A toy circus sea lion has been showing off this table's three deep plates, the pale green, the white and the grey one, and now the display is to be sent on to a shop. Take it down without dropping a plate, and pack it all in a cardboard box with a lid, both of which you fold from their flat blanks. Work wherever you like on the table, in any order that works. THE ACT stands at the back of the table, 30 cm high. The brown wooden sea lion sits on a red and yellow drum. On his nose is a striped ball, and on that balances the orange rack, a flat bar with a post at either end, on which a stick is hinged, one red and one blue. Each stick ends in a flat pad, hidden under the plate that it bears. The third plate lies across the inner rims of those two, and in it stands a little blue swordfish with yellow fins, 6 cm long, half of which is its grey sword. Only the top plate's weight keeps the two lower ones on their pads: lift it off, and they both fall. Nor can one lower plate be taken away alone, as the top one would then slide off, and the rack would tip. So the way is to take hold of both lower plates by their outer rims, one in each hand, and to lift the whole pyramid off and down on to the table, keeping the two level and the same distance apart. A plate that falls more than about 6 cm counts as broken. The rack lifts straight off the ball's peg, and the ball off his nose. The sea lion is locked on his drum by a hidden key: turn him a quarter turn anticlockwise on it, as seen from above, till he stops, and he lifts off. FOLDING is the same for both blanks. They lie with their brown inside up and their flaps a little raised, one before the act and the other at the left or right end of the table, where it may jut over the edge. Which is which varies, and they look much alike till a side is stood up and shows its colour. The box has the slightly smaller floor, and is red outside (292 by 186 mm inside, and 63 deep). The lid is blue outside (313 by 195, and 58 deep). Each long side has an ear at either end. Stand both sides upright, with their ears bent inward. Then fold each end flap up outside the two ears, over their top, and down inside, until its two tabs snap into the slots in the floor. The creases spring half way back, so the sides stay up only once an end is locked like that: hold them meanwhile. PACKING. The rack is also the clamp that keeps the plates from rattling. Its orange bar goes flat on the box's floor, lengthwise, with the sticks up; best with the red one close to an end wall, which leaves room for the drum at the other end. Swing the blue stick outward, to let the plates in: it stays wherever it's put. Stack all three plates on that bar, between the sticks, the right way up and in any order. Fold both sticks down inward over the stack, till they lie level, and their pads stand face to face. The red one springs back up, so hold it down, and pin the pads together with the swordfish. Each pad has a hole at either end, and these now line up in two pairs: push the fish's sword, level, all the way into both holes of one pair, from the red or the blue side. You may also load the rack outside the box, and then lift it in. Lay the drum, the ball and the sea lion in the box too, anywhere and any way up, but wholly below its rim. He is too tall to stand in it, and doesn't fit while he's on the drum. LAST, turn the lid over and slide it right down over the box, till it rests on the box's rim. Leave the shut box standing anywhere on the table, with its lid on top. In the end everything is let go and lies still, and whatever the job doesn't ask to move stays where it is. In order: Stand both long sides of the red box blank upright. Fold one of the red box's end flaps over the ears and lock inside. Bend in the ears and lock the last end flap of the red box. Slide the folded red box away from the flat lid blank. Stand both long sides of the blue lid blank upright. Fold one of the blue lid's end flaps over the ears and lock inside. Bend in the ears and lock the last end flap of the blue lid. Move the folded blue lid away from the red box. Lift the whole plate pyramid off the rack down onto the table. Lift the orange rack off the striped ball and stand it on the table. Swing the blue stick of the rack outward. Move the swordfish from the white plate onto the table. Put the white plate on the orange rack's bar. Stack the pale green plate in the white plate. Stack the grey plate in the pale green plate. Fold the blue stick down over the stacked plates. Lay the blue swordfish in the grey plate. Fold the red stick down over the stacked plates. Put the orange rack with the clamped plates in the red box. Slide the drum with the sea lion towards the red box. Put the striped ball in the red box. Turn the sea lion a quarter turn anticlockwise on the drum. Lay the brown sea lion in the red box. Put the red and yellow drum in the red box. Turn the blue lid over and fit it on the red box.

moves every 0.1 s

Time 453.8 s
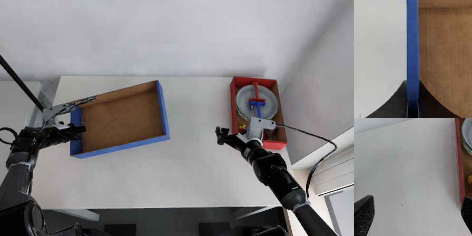C562 R546669330475564573594534503093 L413685337515583553596475513008

R470482494513497516500 L502493510504496496492
R466481490513497519500 L502493510504497496492
R471483494511497516500 L502493510504497496492
R470483491510497517500 L502493510504497496492
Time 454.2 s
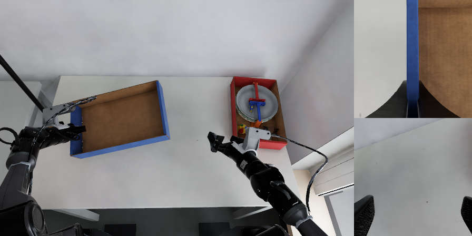C562 R538667325463554576587548509093 L413685337515583553596475513008

R467482487509495519500 L502493510504497496492
R470483489509495517500 L503493510504497496492
R470482486508495519500 L503493510504497495492
R469481482508494522500 L503493510504497495492
